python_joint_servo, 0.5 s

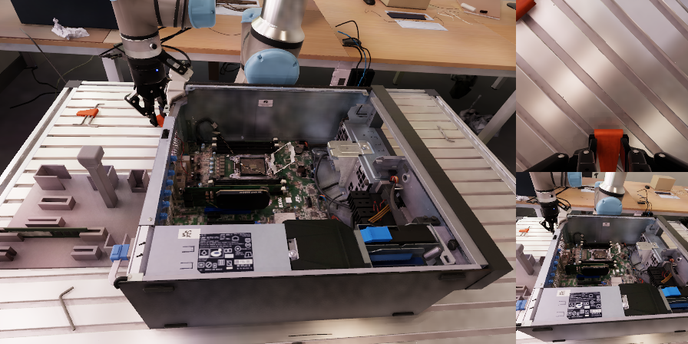R joints 1 -98 151 -142 -90 -134, 139 -271 21, 1 1 -100, -71 70 0, 27. Camera 767 -94 484, -68 10 -73, 7 99 7
arm.servo_j([0.016, -1.714, 2.637, -2.483, -1.569, -2.341])
arm.gripper.move(0.027)

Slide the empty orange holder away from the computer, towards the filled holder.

arm.servo_j([0.015, -1.737, 2.634, -2.470, -1.569, -3.131])
arm.gripper.move(0.000)
